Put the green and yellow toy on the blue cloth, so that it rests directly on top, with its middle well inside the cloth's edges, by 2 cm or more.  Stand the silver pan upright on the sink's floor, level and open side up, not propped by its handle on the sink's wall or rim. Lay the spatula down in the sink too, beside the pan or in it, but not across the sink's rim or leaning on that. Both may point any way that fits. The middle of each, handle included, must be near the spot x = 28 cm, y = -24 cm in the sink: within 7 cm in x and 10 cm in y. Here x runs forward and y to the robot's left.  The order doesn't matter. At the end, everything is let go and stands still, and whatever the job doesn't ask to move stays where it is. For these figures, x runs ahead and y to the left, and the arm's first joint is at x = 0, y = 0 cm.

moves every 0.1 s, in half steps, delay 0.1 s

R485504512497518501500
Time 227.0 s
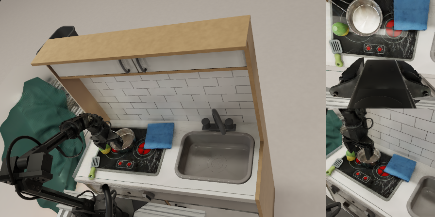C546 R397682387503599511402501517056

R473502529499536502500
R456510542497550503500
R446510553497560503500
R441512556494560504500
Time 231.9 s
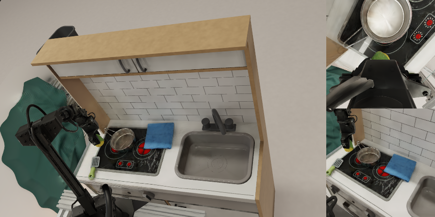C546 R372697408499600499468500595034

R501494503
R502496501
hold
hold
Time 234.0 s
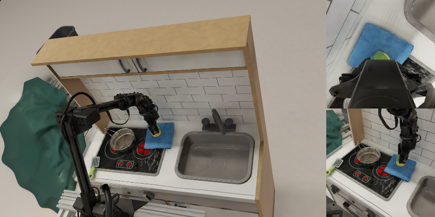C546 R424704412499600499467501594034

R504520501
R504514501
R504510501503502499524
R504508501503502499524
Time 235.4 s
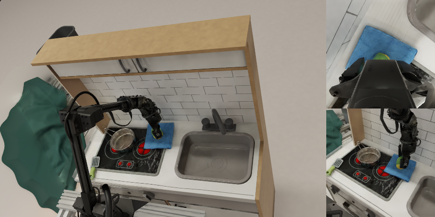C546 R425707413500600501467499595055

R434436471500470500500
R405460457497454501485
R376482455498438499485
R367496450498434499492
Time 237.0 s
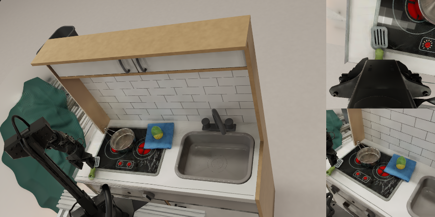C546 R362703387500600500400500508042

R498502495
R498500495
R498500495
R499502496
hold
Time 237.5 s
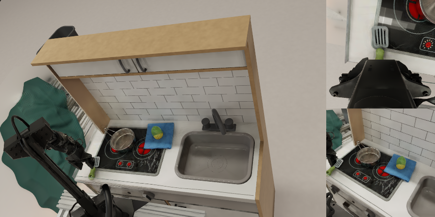C546 R362703387500600500400500508042

hold
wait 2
R500512500
R500524500
R501534496497498501500
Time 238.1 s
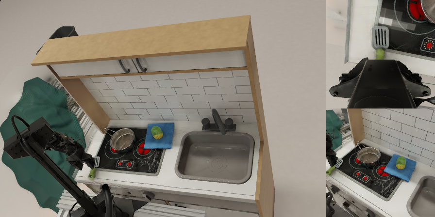C546 R362704387500600501400500507042

R501536496
R501534496
R501530496
R501522496
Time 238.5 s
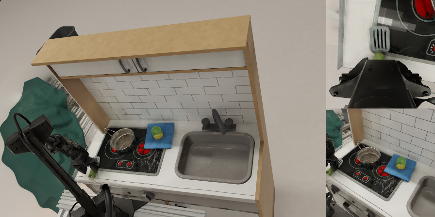C546 R362711387500600500400500507042

R501516498
R501508498498500499460
R501504498498500499460
R500502500499500502475
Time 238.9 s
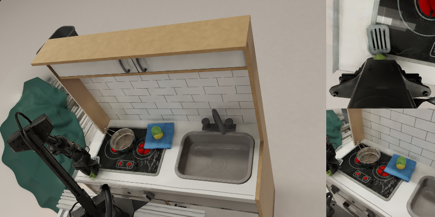C546 R362714386501600500400501507024

R500502500499502502479
R500500500500502500479
R500500500500502500479
R499486502
R498470506
R498454506
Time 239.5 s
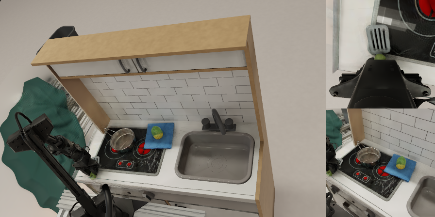C546 R362713387501600500400501506022

R497438509
R497448509
R497460514
R499478508
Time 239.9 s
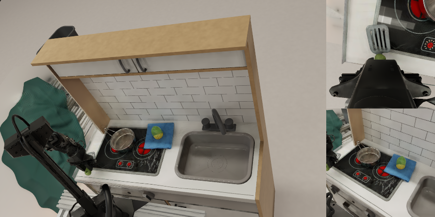C546 R362705387501600499400501506022

R500488506
R501492504
R501492504
R499494502
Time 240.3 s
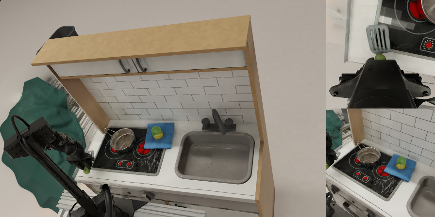C546 R362703387501600499400501506022

R499496504
R499496502
hold
hold
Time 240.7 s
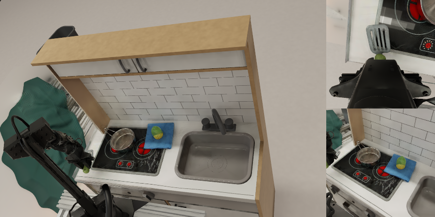C546 R362703387501600499400501506022

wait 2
R519500500
R539500498
R572500493500502500490
R602500493500506500490
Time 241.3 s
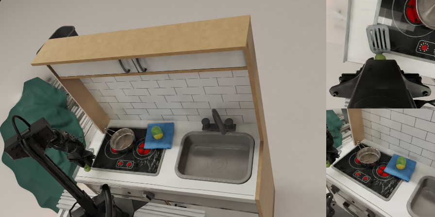C546 R366702388501600500400501504022

R622498491501510498490
R629498494504510499490
R632500490502510501490
R632500490502512501490
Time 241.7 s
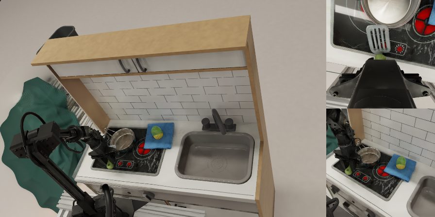C546 R389701386501600499400501504022

R633502489503512499490
R634504487500514500490
R632508490502512501490
R632512490502512501490
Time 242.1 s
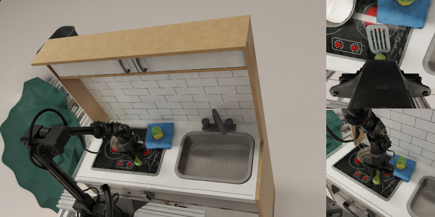C546 R415701384502600500400502505022

R630520490500512500490
R628526489500512500490
R618536488499510502490
R608544486499510502490
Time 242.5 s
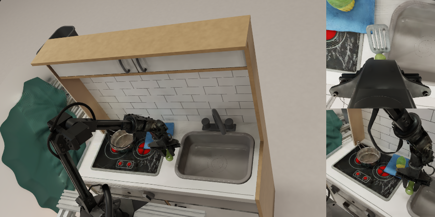C546 R441704385504600502400503509022

R591554489499508502490
R573558489499506502490
R551562492
R536564493
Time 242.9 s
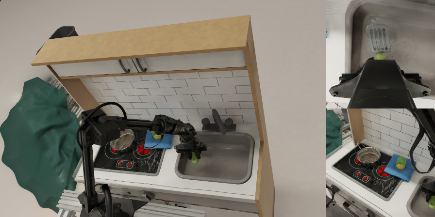C546 R458713383503600501401502512022

R518558498
R505552498
R503540499
R503530499
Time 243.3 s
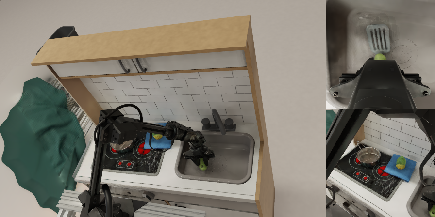C546 R460724382501600500401501513022

R503520499
R503514499
R504510501501502498514
R502506501501502498513
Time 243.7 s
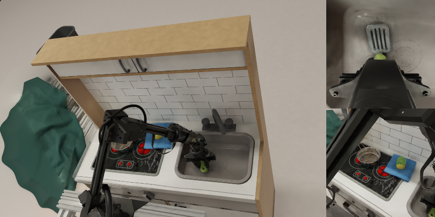C546 R460727382501600500401501512023

R503506499503500499510
R504504501
R502504501
R503506499
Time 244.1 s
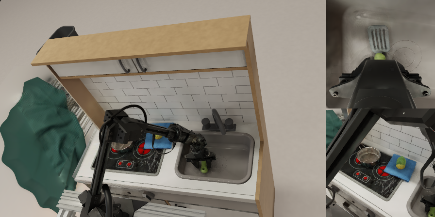C546 R461727383502600500401502512034

hold
hold
hold
hold
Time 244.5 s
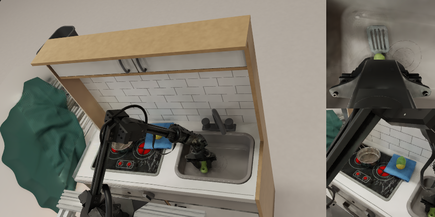C546 R461727383502600501401502513034

hold
R498480499
R496462499
R482430502
R469404504497496501500
R432412519497492501500
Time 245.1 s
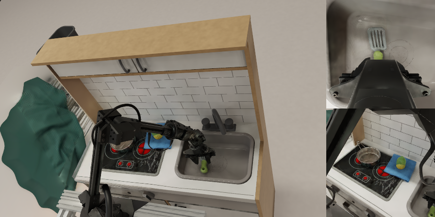C546 R461718383504600502401503513034

R404430533500492500500
R376458546499484504500
R371472549497484501500
R368480546497486501500
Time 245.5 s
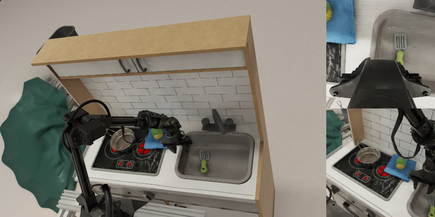C546 R444706389503600504401503510034

R368482546497484501500
R371482544497484501500
R369484542497484501500
R370484540497484501500
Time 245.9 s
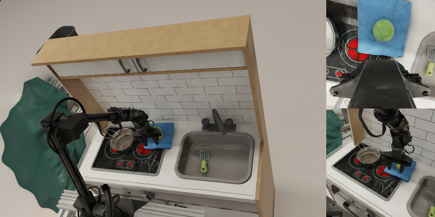C546 R419703400502600504400502505034

R370484540496482501500
R373484539498484499500
R378484543498484499500
R395492534496484499500
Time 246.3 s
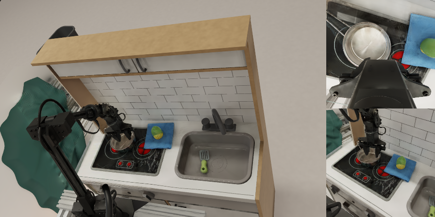C546 R395699408500600504400500498034

R412500527499486497500
R446512511497492497500
R470522502497494497500
R489516496
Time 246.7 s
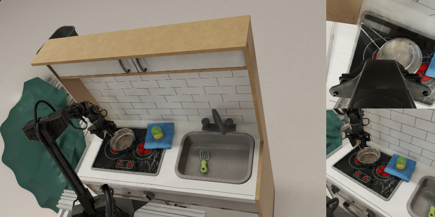C546 R381700413499600503400499492034

R497506497
hold
R496498499
R496498499
R497500497
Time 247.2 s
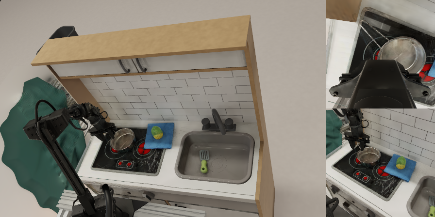C546 R380701413500600502400500492034

R496500499
hold
hold
hold
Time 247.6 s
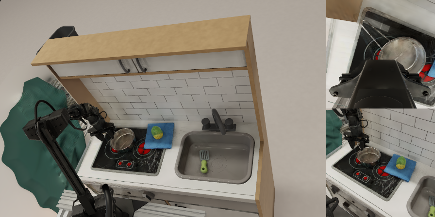C546 R380701413500600502400501491034

R501514496
R502524494496498499500
R503536491494496500500
R504540489494496500500
R503536491
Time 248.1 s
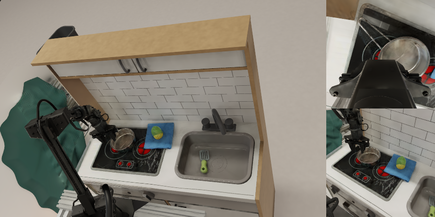C546 R380706413501600500400501491034

R503530492
R503524491
R503520491
R503512492498498499466
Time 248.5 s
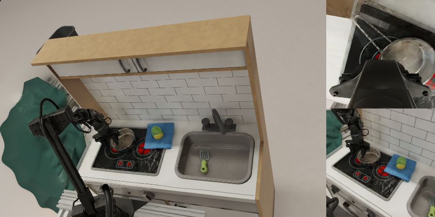C546 R380710412501600499400501491034

R504508493498500499466
R502504494500498500481
R501504496
R501504496
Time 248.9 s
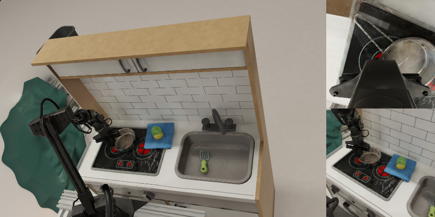C546 R380711412501600499400501490004

R504504495
R501490496
R502474501500502500497
R503454503
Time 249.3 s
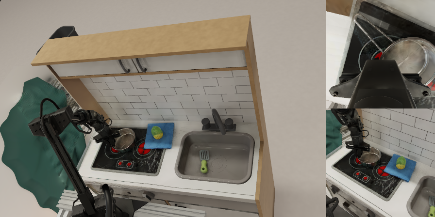C546 R380711412501600499401501489005

R500440506
R501446509504504501497
R502460507
R502476507
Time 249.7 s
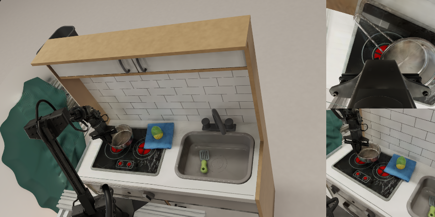C546 R380704411501600498401501489005

R500486506
R500490506
R500490506
R501490504
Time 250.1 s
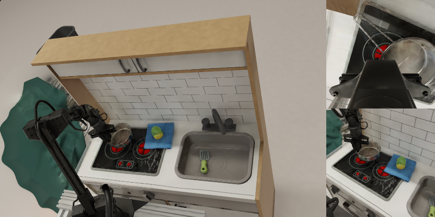C546 R380702411501600499401501489005

R501490504
R501494503
R501496503
hold
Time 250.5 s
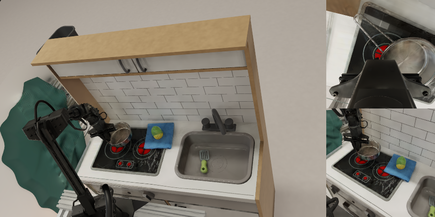C546 R380702412501600499401501489005

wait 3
R513500487
R527500476500498500497
R552502452500494500497
R578504432500494500497
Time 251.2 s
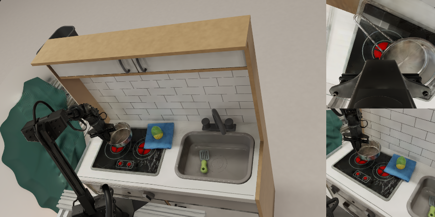C546 R382700408501600499401501487005

R594504422502496501497
R599504420502494501497
R605506422500496500497
R609506428503498499497
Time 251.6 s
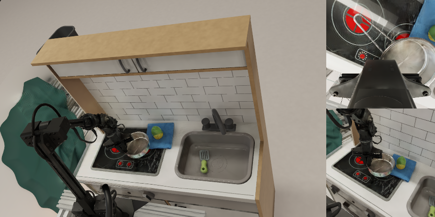C546 R401701393501600498402501479004

R615510436503500499497
R618514439500500500497
R623518451500500500497
R627520463502500501497
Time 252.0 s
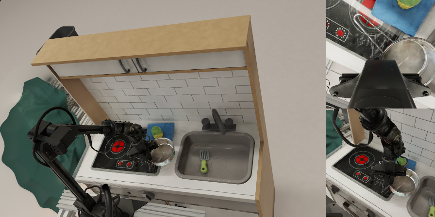C546 R423702382502600499404501472004

R630526479502500501497
R630526492503500499497
R620530497500498500497
R613532498499498502497
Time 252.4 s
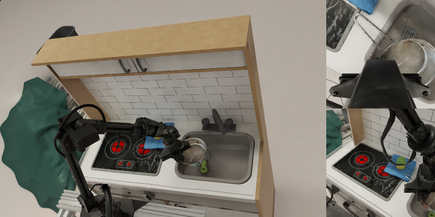C546 R449706380504600502405504468004

R596538497499498502497
R585542498499496502497
R561552495
R544558496
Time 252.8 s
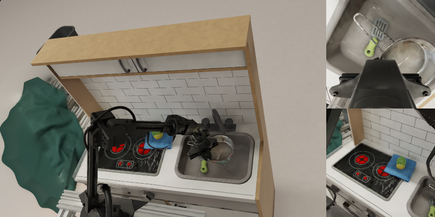C546 R468712381503600501407504464004

R520558496
R508552496
R503540497
R503530499
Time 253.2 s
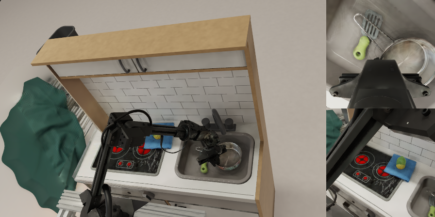C546 R471722380500600499406500465004

R503520499
R504514499
R506508500503498499519
R504508499503498499519
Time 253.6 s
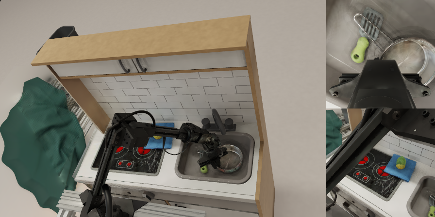C546 R471725380500600499407500464007

R503508499501502498513
R503506499
R503506499
R503506499
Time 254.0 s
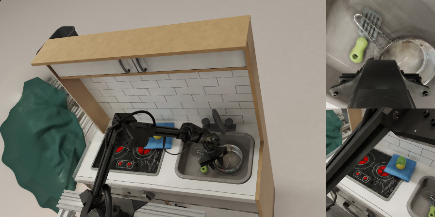C546 R471725380501600500407501464022

R501506498
hold
hold
hold
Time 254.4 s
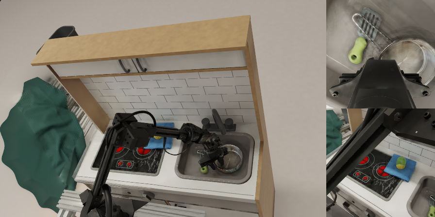C546 R471726380501600500407501464022

hold
R500484500
R500468500
R497442490
R499414485
R494412462500500500535
R491418440500500500535
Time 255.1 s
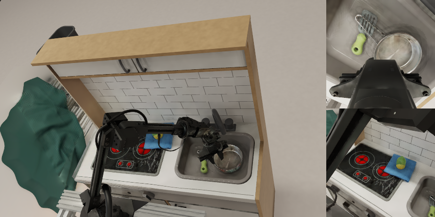C546 R473714379504600502407504464029

R489434435499500504521
R492448444
R489466458
R489476471
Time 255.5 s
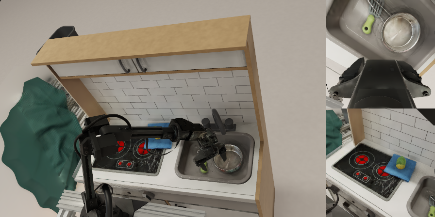C546 R472702368504600502407505464055

R492486487
R492494493
R491498497
R491500497
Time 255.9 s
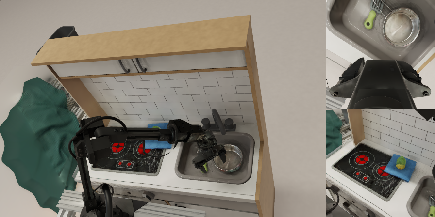C546 R472699366504600502407505465055

R491500497
R491500497
R494498498
hold
hold
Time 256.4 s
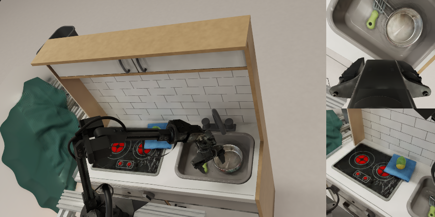C546 R471699365503600501407503464055

hold
hold
hold
hold
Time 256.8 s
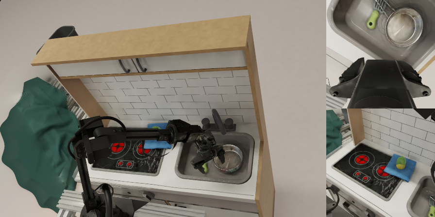C546 R471699365503600501407503464055

hold
hold
hold
hold
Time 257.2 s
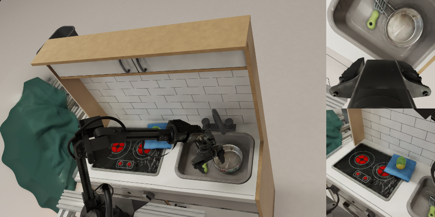C546 R471699365503600501407503464055

hold
hold
hold
hold
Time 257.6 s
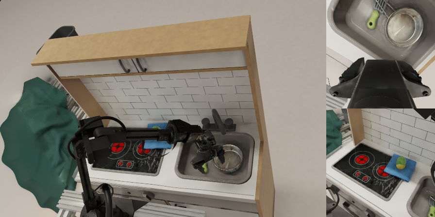C546 R471699365503600501407503464055

done
